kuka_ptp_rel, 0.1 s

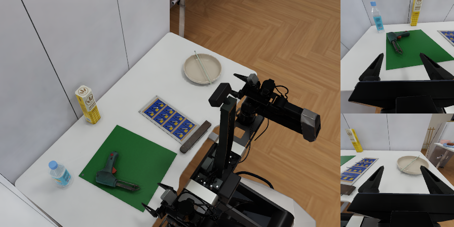R joints 2 0 -1 -1 0 -1, 121 -327 126, 100 1 1, 1 -100 2, 97. L joints 0 0 -2 9 -2 1, 120 325 87, 98 -2 -18, -3 -100 -4, 97. Camera -158 613 1237, 31 -46 -83, -83 -56 0

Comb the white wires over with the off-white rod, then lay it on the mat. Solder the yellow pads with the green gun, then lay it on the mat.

R: PTP_REL {A1 0.51, A2 0.58, A3 -0.32, A4 0.18, A5 -0.66, A6 0.63}
R: GRIP(57.1)
L: PTP_REL {A1 0.22, A2 1.92, A3 -1.74, A4 1.04, A5 -0.15, A6 0.83}
L: GRIP(62.4)
